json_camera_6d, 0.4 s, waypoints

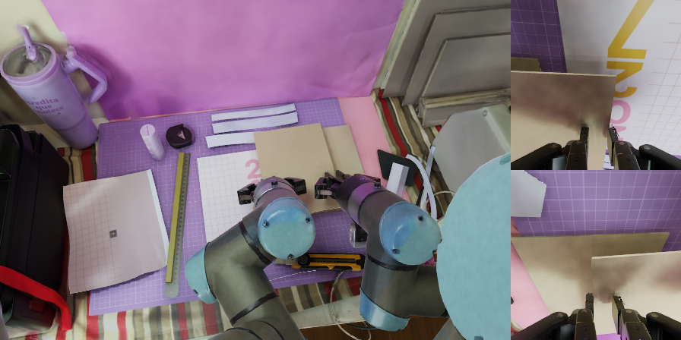R 167 16 806, -15 -24 96, -99 10 -13, 22. L 28 29 803, -5 -17 98, -98 17 -2, 22. Camera 779, 0 -45 -89
{"right": {"position": [0.167, 0.016, 0.806], "rotation": [0.065, 0.965, 0.256, -0.986, 0.101, -0.131], "gripper": 0.022}, "left": {"position": [0.028, 0.029, 0.803], "rotation": [0.169, 0.970, 0.174, -0.985, 0.174, -0.017], "gripper": 0.022}}

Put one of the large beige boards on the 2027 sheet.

{"right": {"position": [0.141, 0.029, 0.799], "rotation": [0.066, 0.965, 0.255, -0.985, 0.103, -0.137], "gripper": 0.022}, "left": {"position": [0.008, 0.040, 0.794], "rotation": [0.172, 0.970, 0.174, -0.984, 0.176, -0.006], "gripper": 0.022}}
